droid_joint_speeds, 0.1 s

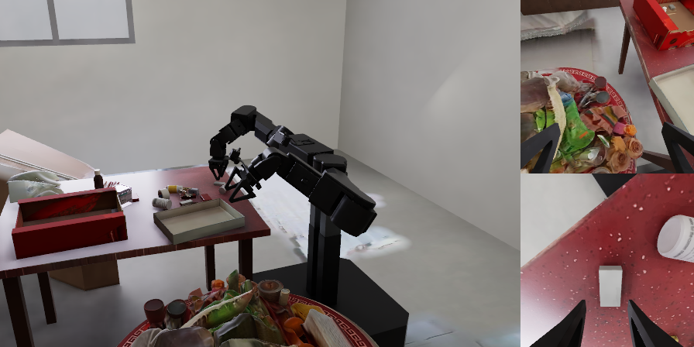R joints -136 82 134 -134 48 85 -53, 353 -390 53, 0 0 -100, 60 80 0, 41. L joints 94 -72 -66 132 85 50 -69, 511 290 256, 78 -14 -61, -17 -98 0, 99. Torso joints 204. Base. Camera 904 1555 803, -34 -88 -34, -93 36 0

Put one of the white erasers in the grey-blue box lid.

[0.04, 0.00, -0.04, 0.00, -0.04, -0.08, 0.20, 0.59, 0.00, 0.00, 0.00, 0.00, 0.00, 0.00, 0.00, 0.01, 0.000, 0.000, 0.000, 0.00]
